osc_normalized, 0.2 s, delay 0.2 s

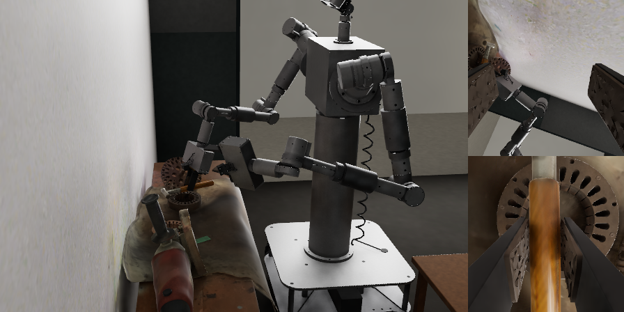R 488 -116 77, 31 14 -94, 39 -92 -1, 21. L 416 277 333, 62 -77 -14, 32 9 94, 67. Camera 508 1774 888, -10 -93 -34, -99 10 0

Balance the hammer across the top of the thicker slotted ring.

[0.006, 0.002, 0.002, 0.000, 0.000, 0.000, 1.00, 0.000, 0.000, 0.000, 0.000, 0.000, 0.000, -0.69]
